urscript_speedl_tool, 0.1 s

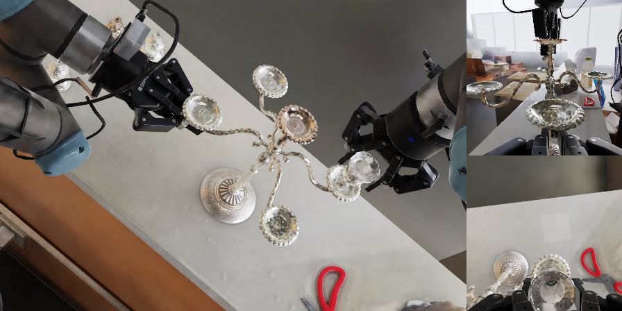R 427 599 335, 0 100 0, 74 0 -67, 50. L 204 681 414, 92 24 -31, -32 0 -95, 14. Camera 847, 32 83 45, 93 -36 0

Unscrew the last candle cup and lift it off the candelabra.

speedl(in_tool([-0.001, 0.000, -0.058, 0.00, 0.00, 0.00]), a=5) # right
rq_move(225) # right
speedl(in_tool([0.002, -0.001, -0.054, 0.00, 0.00, 0.00]), a=5) # left
rq_move(97) # left
